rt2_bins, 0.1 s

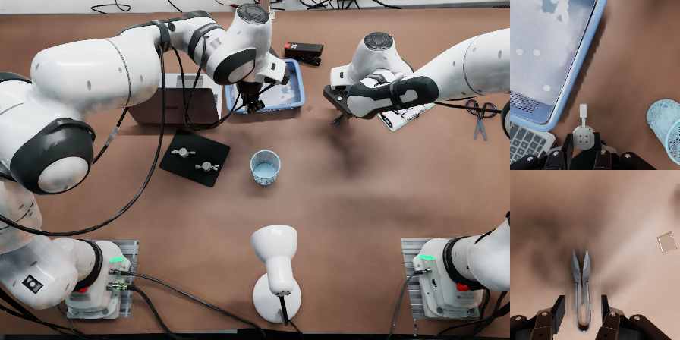R 510 -274 33, 0 0 -100, 76 65 -1, 44. L 459 64 165, -4 7 -100, -87 -50 0, 27. Camera -46 29 1028, 32 2 -95, -1 -100 -2

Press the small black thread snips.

0 127 128 126 128 128 129 129 128 128 128 128 128 128 254
